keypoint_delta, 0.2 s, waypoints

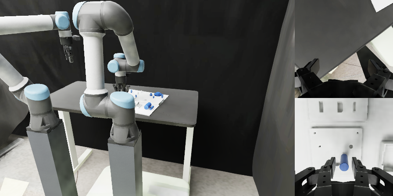R -189 520 1299, 0 100 0, 91 0 -42, 30. L -531 258 1304, -1 100 3, 56 3 -83, 85. Camera 585, 0 38 92, 100 1 0

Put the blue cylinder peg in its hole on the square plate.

R499501498528500486473500511
